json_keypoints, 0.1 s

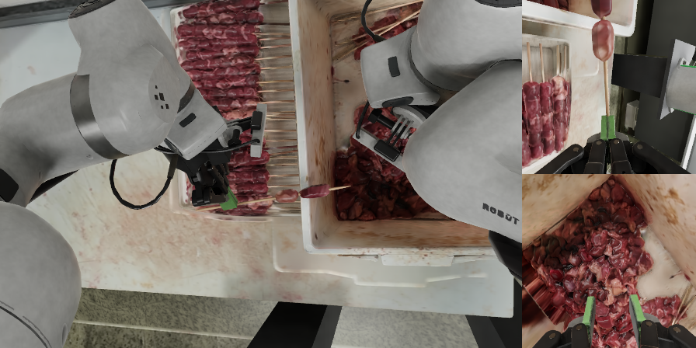R 493 -26 182, -25 12 -96, 55 83 -4, 42. L 373 254 212, -70 -13 -70, -69 -12 71, 3. Camera 462 9 859, -7 28 -96, -3 -96 -28
{"right": {"points": [523.2, -41.3, 297.3, 475.8, -52.0, 183.3, 509.8, -0.7, 181.0]}, "left": {"points": [456.8, 269.6, 296.2, 365.2, 252.5, 219.7, 380.9, 255.2, 203.7]}}

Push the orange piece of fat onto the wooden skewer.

{"right": {"points": [545.2, -34.2, 259.6, 500.0, -52.2, 145.6, 521.2, 5.9, 144.8]}, "left": {"points": [456.6, 269.7, 296.1, 365.8, 252.7, 218.8, 379.8, 255.1, 204.4]}}
